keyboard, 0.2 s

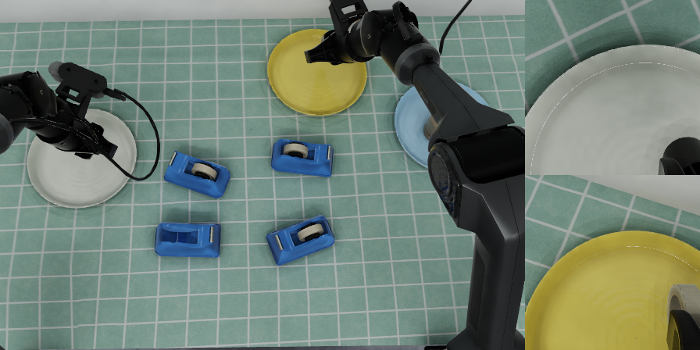R 143 778 539, -20 82 53, 93 0 36, 11. L -259 795 358, 10 97 22, 91 0 -41, 25. Camera 858, 3 93 36, 100 -3 0

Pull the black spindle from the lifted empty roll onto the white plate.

R> d2 f5 w1 k3 j3 x11 L> d2 f6 w2 x3
